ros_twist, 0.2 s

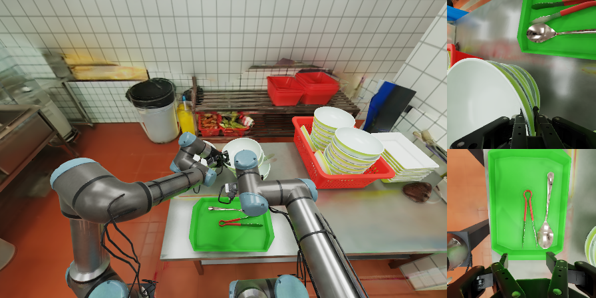R 309 -202 243, 1 -17 -99, 100 2 0, 65. L 590 -115 188, 13 -65 -75, -16 74 -66, 14. Camera -69 -67 975, 71 -3 -71, -3 -100 1

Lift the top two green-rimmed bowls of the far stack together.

right_twist: {linear: {x: -0.001, y: -0.001, z: -0.002}, angular: {x: 0.00, y: 0.00, z: 0.00}}
right_gripper: {position: 0.066}
left_twist: {linear: {x: 0.000, y: 0.000, z: 0.000}, angular: {x: 0.00, y: 0.00, z: 0.00}}
left_gripper: {position: 0.000}
